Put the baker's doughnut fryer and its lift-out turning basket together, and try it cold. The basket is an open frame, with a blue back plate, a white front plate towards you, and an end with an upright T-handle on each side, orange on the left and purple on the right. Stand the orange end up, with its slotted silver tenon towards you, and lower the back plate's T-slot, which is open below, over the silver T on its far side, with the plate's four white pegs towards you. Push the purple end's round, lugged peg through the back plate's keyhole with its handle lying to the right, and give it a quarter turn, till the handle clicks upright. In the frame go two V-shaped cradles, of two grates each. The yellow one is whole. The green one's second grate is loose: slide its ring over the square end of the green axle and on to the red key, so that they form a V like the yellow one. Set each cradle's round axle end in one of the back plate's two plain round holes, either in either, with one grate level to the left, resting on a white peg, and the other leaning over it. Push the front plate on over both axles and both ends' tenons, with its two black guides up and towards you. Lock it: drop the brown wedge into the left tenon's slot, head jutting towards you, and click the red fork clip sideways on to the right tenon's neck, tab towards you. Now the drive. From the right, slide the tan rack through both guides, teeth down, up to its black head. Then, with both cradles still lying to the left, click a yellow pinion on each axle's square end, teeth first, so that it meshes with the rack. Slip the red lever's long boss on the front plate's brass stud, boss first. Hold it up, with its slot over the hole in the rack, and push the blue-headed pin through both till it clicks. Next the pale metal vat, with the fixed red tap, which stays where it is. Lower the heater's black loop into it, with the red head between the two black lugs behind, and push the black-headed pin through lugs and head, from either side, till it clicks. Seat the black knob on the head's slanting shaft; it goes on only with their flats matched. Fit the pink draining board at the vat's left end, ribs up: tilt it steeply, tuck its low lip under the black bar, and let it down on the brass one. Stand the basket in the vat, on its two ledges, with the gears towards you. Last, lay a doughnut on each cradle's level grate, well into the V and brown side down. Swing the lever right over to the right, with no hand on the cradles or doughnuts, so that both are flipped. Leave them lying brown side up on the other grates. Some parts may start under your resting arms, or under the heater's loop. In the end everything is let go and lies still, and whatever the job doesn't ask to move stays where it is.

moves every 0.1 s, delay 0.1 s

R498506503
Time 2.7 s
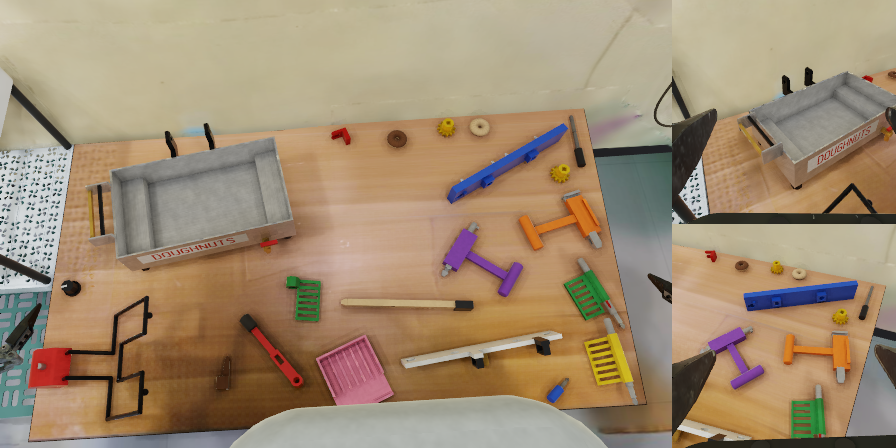C568 R618669309466559573590499543101e621637167 L395663296532524592594501467102e430677166

R496512505
R491528509501501500460e503488499
R487541512502501501460e504488500
R483558511501502502460
R484563514502503502469
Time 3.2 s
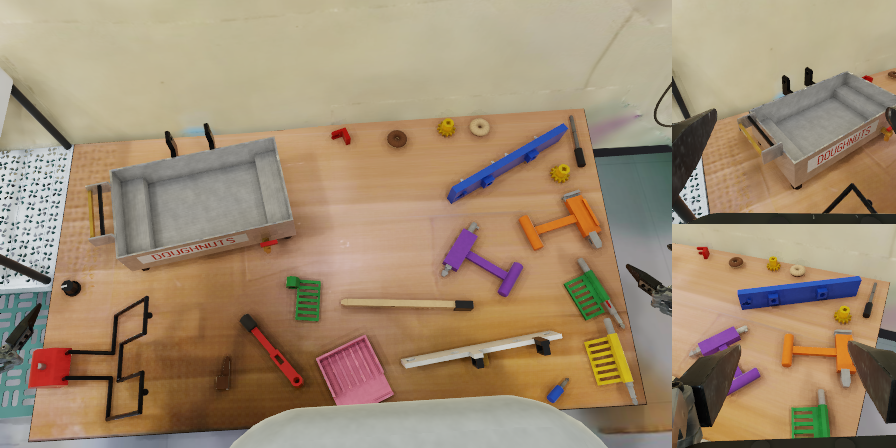C568 R615681313468557575591498540067e622636168 L395663296532524592594501467101e430677166

R484565516502503503481
R485565517503503502491
R487566519503504502500
R487566520502504503500
R489559518501503502500
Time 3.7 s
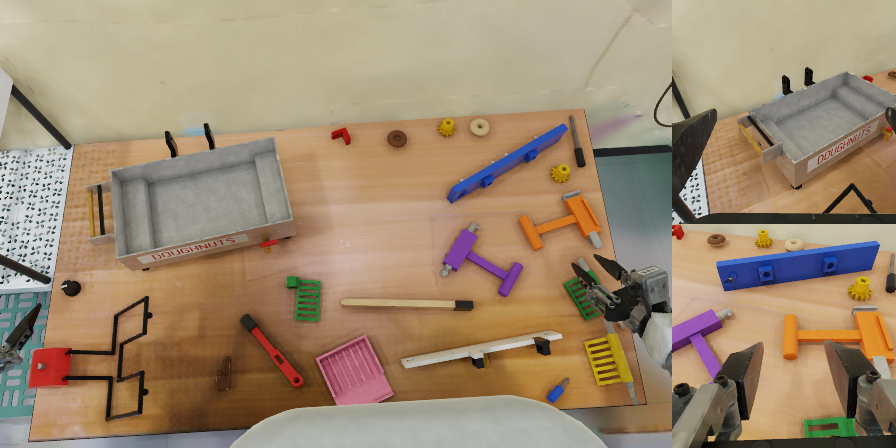C568 R608714322472552581594498534042e624647175 L395663296532524592594501467101e430677166

R492553517501502501500
R496536513
R498524508
R500510504
R501504501
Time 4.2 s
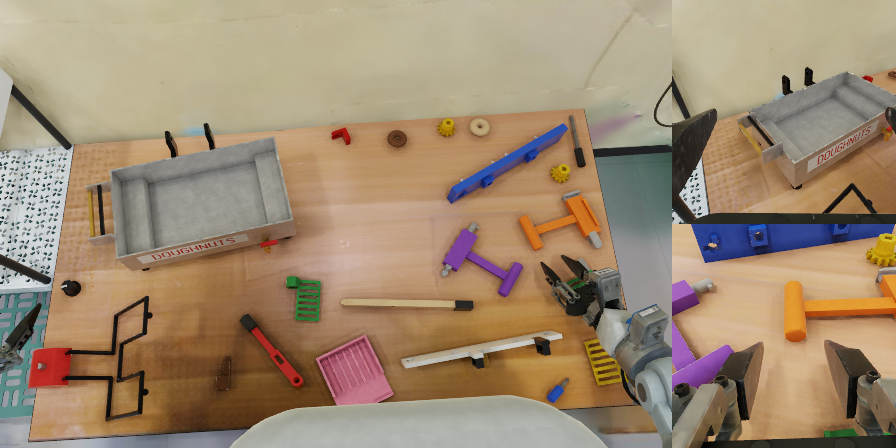C568 R604733329473550582595499532042e624658184 L395663296532524592594501467101e430677166

hold
hold
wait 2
R499502504
R497504508
R496508515
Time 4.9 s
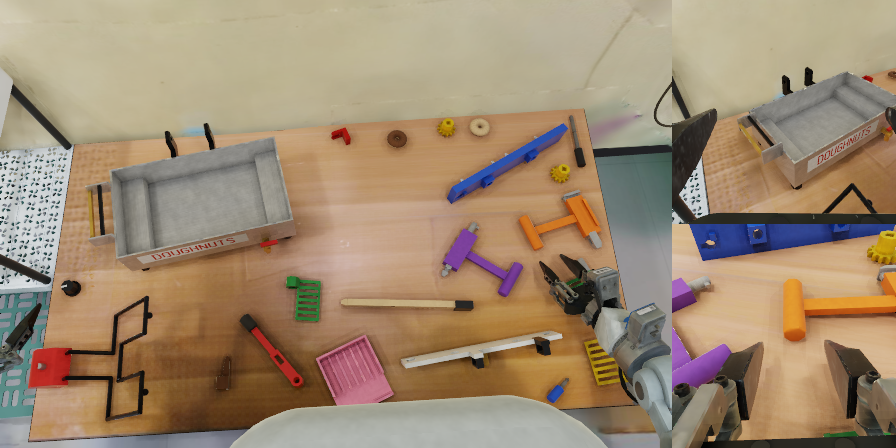C568 R604733330473550582595499532042e624660185 L395663296532524592594501467101e430677166

R495512519
R495512518
R496510515
R498508512
R498507510
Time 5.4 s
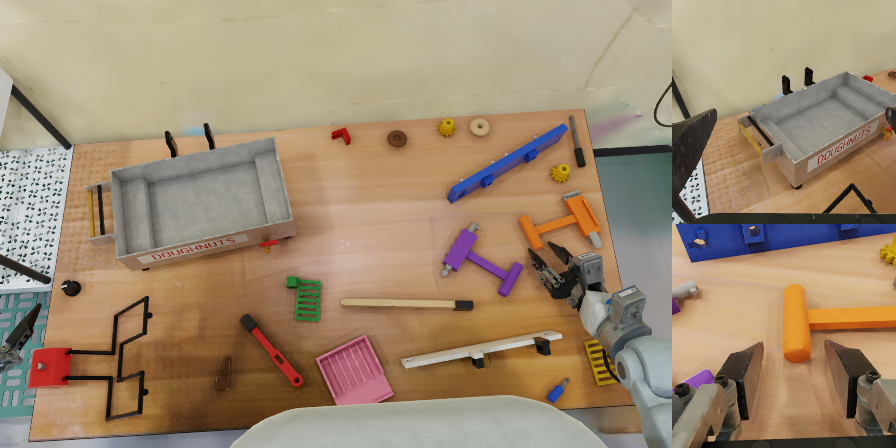C568 R601738338473550582595499532042e624666192 L395663296532524592594501467101e430677166

R499505506
R500504503
R500502501500501500460
R500502500500501500460
R499501499500500500470
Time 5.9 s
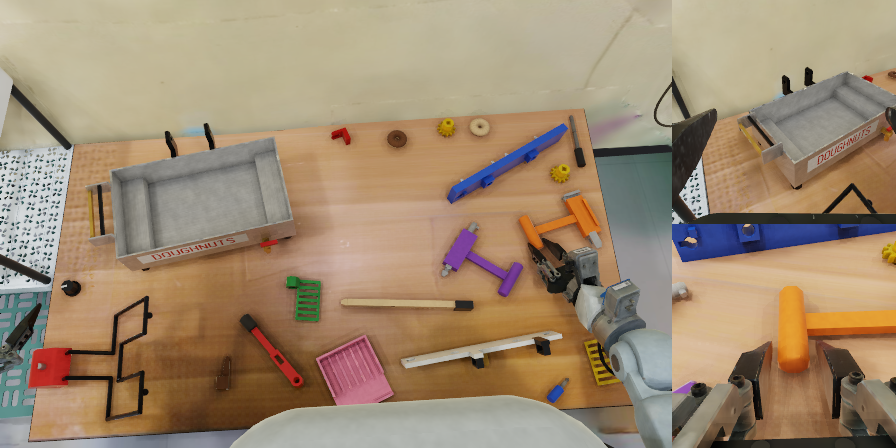C568 R601740341473550582595498532025e624667195 L395663296532524592594501467101e430677166

R499501499500500500481
R499501499500500500481
R499500499500500501481
Re510490504
Re520481509
R500502499e524476513
R499502499e523476514
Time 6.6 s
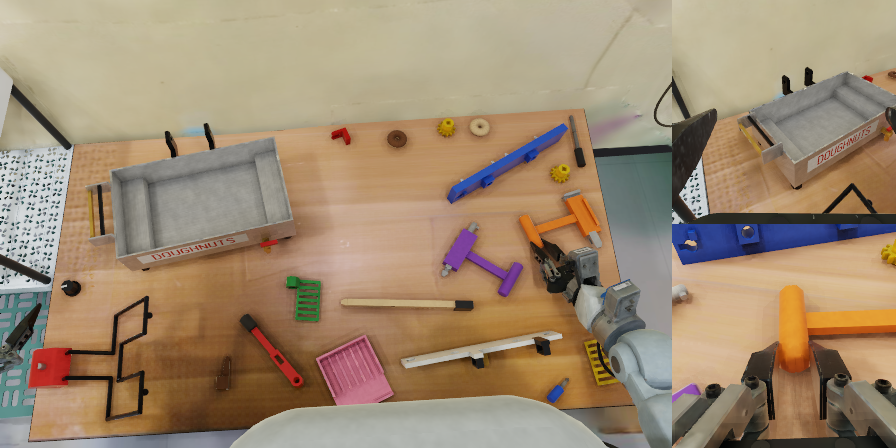C568 R601739341473549583595499531020e629663197 L395663296532524592594501467101e430677166

R499502498e522476515
R499502498e521476517
R499502498e514483512
R499502498
hold
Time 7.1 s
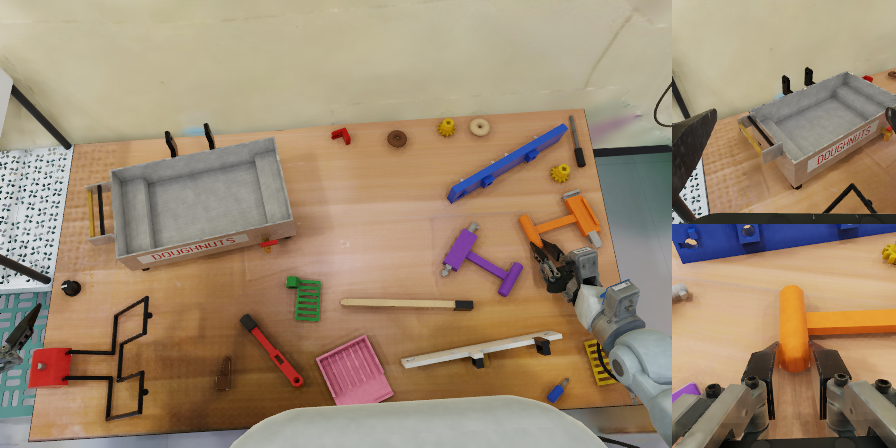C568 R601740341473550583595499532020e638653204 L395663296532524592594501467101e430677166

hold
hold
R500494499
R500487499
R494473501500500501490
R489461503500500502490
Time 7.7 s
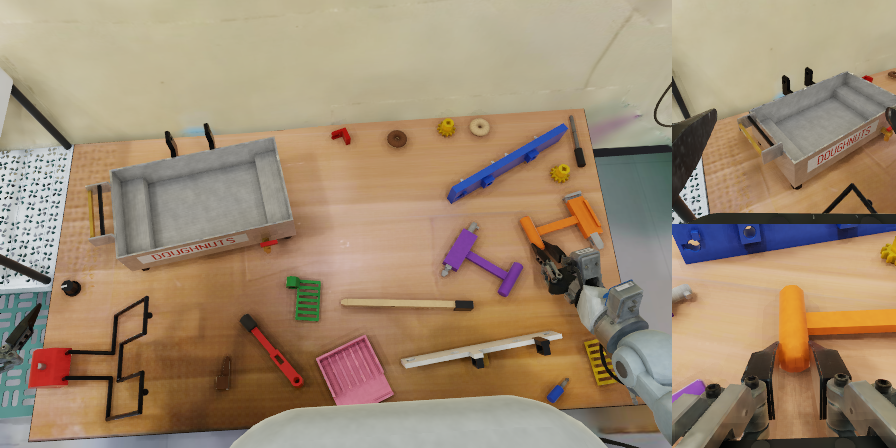C568 R601737340473551582595500531020e639650204 L395663296532524592594501467101e430677166

R472453504499500509490
R458448506499501515490
R446449506499502520490
R442451506498503524490
R440455506497503528490
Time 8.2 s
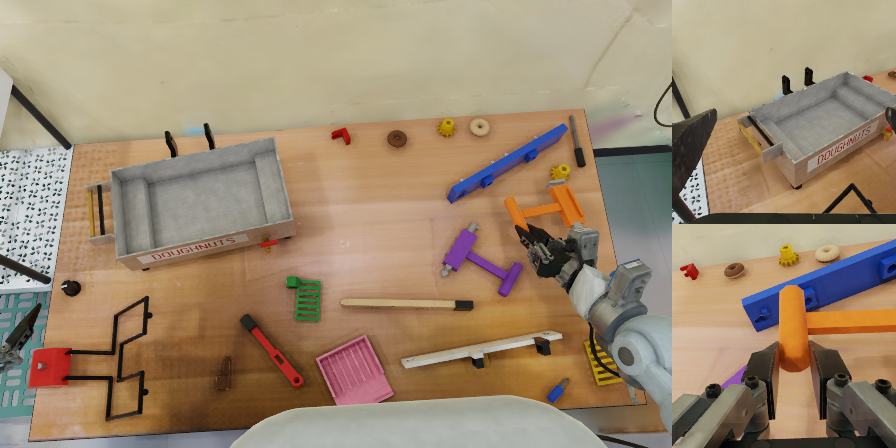C568 R583716340464548580593525527020e639647201 L395663296532524592594501467101e430677166

R440456508497503530490
R437462507497503531490
R436465507497504532490
R434470506496504533490
R433472506496503533490
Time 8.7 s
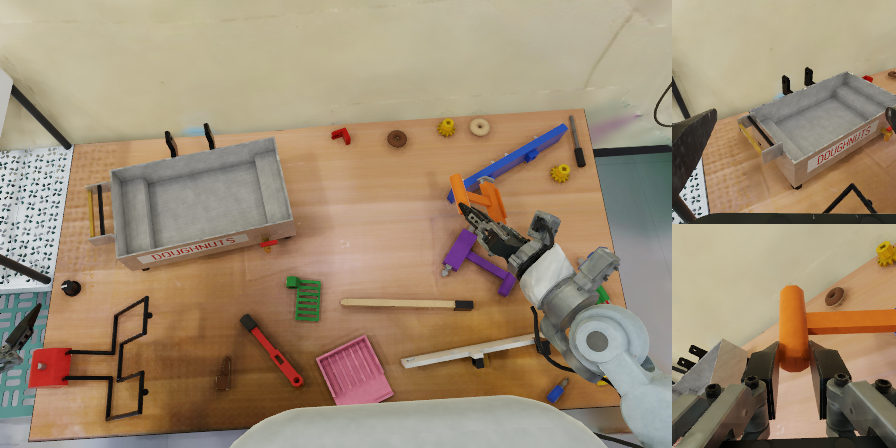C568 R552699342448531580566573515020e629664201 L395663296532524592594501467101e430677166

R432478506496504532490
R431483507496504531490
R430496506497503528490
R433508506497503525490
R445524504497502519490
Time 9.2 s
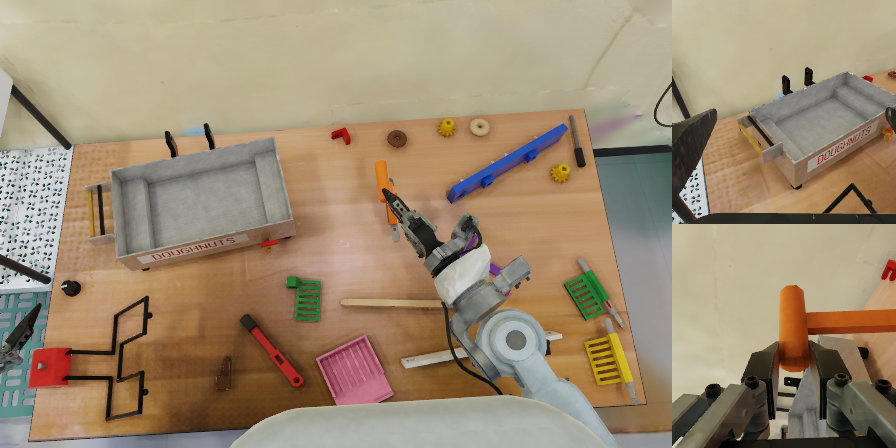C568 R518692344443508582519598504020e606687203 L395663296532524592594501467101e430677166

R458532503498502514490
R477530503498501508490
R487522502498500504490
R497508503
R498500501e504500505
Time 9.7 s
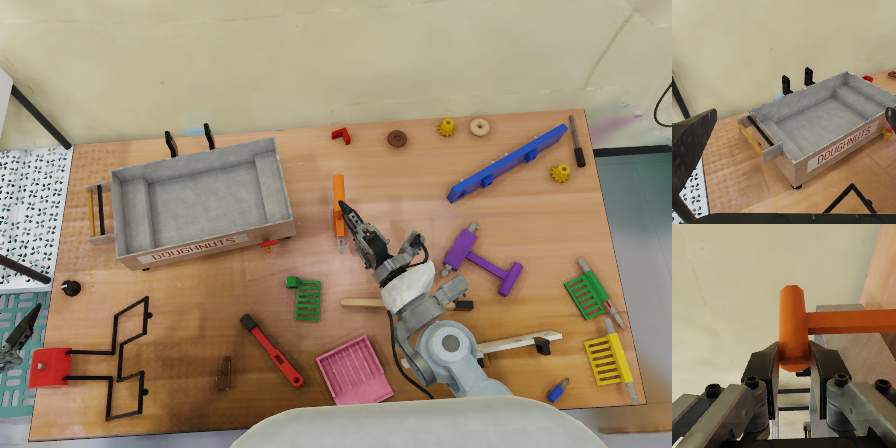C568 R502705344444501583501600499020e591695204 L395663296532524592594501467101e430677166

R500497502e506500505
R500496502
R500496501
R501497501
R501497501
R501497501
R501497501
R501497501
R500497501
R500498501
R500498501
R500498501
R500498501
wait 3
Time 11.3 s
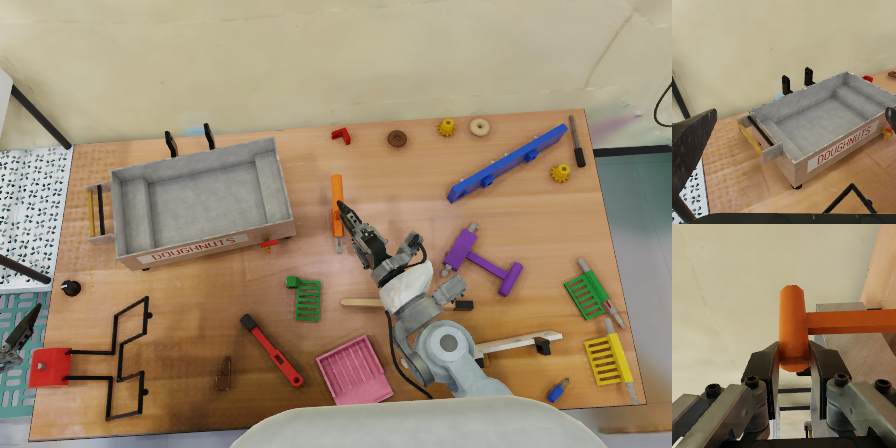C568 R502705345444501583500600499020e591695205 L395663296532524592594501467101e430677166

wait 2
R501500501501501500490
R501500502
R500503502
R500505501
R500504500e508499506
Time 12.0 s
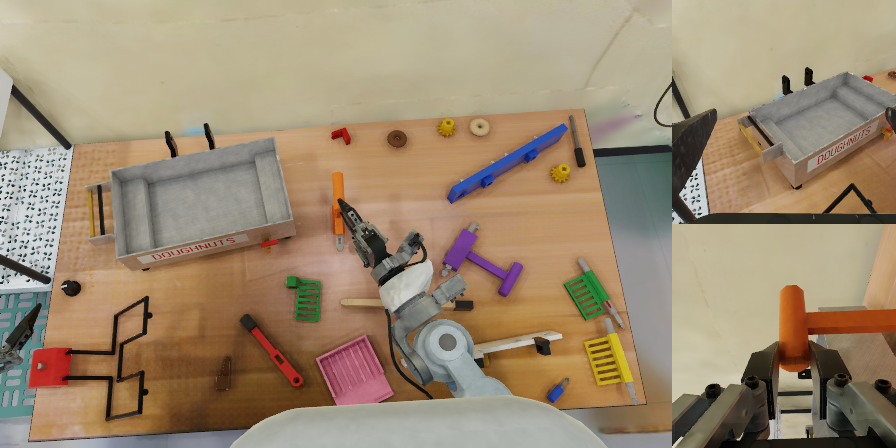C568 R502704345445500584500600500020e591695205 L395663296532524592594501467101e430677166

R499505499e509498506
R499506499
R499507499
R500507499
R499506499
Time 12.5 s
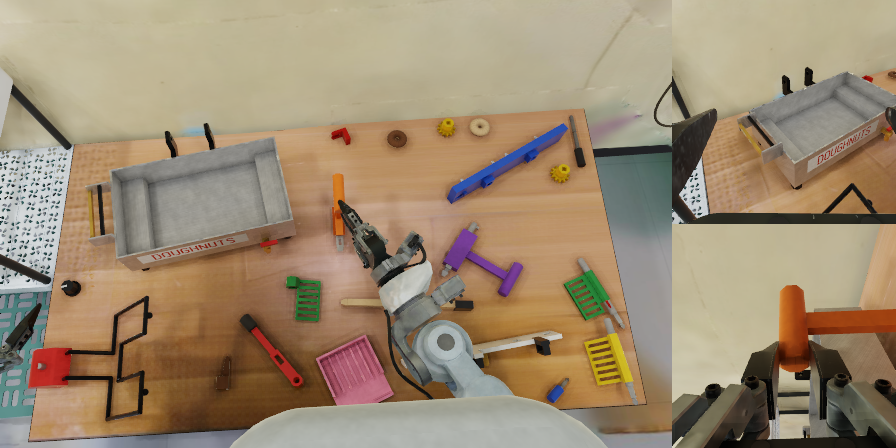C568 R503706346445500584500600501020e593695207 L395663296532524592594501467101e430677166

R499506499
R499506499e506499505
R499505499e506499505
R499504499
R499502499
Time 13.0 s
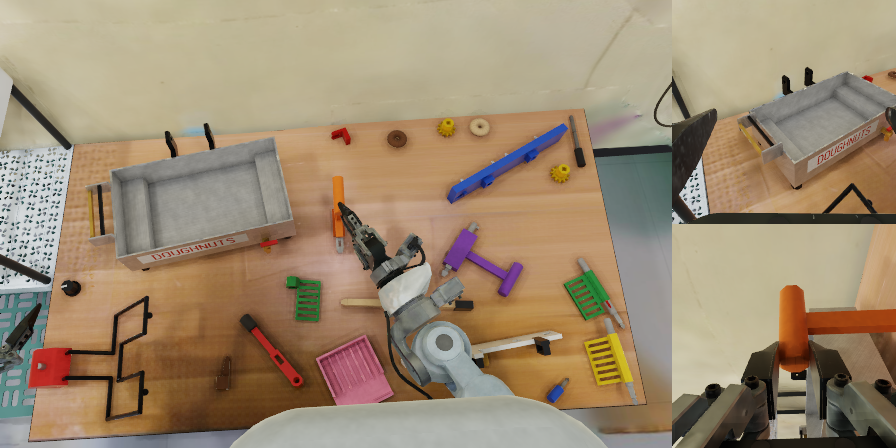C568 R502708345445500584500600500020e594695208 L395663296532524592594501467101e430677166

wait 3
R501501500500500500523
R501500500500500500523
R500500500500500500519
R500501500500500500506
hold
